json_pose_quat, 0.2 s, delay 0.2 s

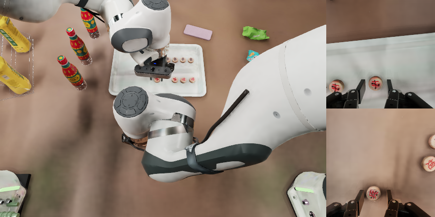R 169 50 21, 1 -1 -100, 10 -99 1, 42. L 445 13 29, 2 0 -100, 10 100 1, 41. Camera 0 0 700, 41 -2 -91, 0 -100 2
{"right": {"position": [0.169, 0.050, 0.021], "rotation": [0.006, 0.999, 0.052, 0.002], "gripper": 0.042}, "left": {"position": [0.445, 0.013, 0.029], "rotation": [0.007, 0.050, 0.999, 0.002], "gripper": 0.041}}

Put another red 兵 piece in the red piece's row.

{"right": {"position": [0.168, 0.053, 0.013], "rotation": [0.001, 0.998, 0.069, -0.003], "gripper": 0.041}, "left": {"position": [0.416, 0.070, 0.065], "rotation": [0.049, -0.079, 0.995, 0.029]}}
